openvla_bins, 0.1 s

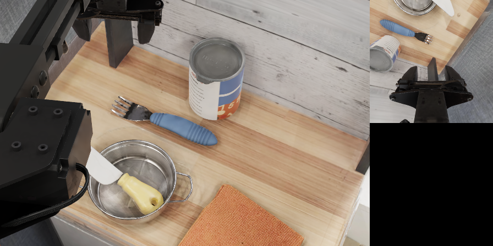R -75 -101 633, -7 36 93, -100 -7 -5, 51. Camera 600, 0 -54 -84

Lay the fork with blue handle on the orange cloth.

130 133 130 125 122 110 255
